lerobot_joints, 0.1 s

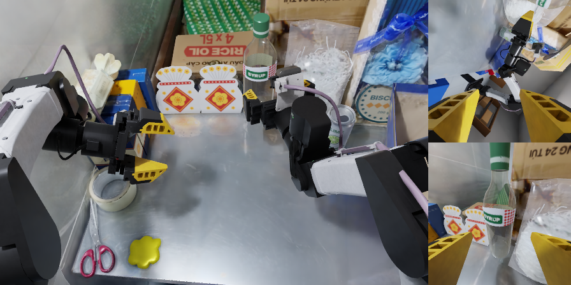R joints 20 118 60 54 3 -1, 531 -41 162, 95 30 -8, 30 -95 1, 92. L joints 15 105 86 -90 66 -10, 325 159 225, 11 -91 -39, 54 -27 79, 64. Camera 0 11 696, 58 10 -81, 7 -99 -8
{"right_j1.pos": 20.3, "right_j2.pos": 118.1, "right_j3.pos": 59.5, "right_j4.pos": 54.2, "right_j5.pos": 3.0, "right_j6.pos": -0.9, "right_grip.pos": 97, "left_j1.pos": 14.9, "left_j2.pos": 105.4, "left_j3.pos": 86.4, "left_j4.pos": -89.9, "left_j5.pos": 66.1, "left_j6.pos": -10.0, "left_grip.pos": 68}

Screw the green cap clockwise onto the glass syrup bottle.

{"right_j1.pos": 20.7, "right_j2.pos": 115.8, "right_j3.pos": 57.9, "right_j4.pos": 54.4, "right_j5.pos": 3.7, "right_j6.pos": -0.5, "right_grip.pos": 98, "left_j1.pos": 14.9, "left_j2.pos": 105.4, "left_j3.pos": 86.4, "left_j4.pos": -89.9, "left_j5.pos": 66.1, "left_j6.pos": -10.0, "left_grip.pos": 68}
